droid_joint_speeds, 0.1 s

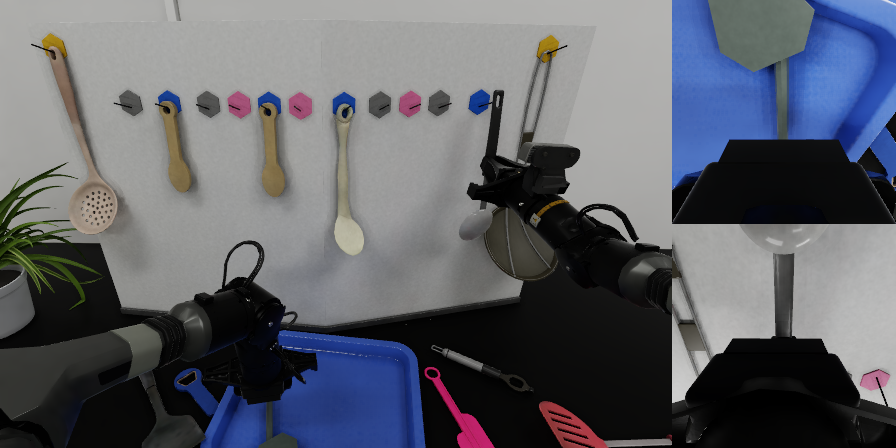R joints -7 107 -85 -33 -35 33, 564 -309 384, 96 14 24, -15 99 1, 17. L joints -33 119 -90 10 57 -45, 392 82 63, 26 3 -97, -12 99 0, 32. Camera 1 -12 549, 90 -4 -43, -5 -100 0

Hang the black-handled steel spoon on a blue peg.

[0.01, 0.00, 0.01, 0.02, 0.00, -0.02, 1.00, 0.00, 0.00, 0.00, 0.00, 0.00, 0.00, 0.61]
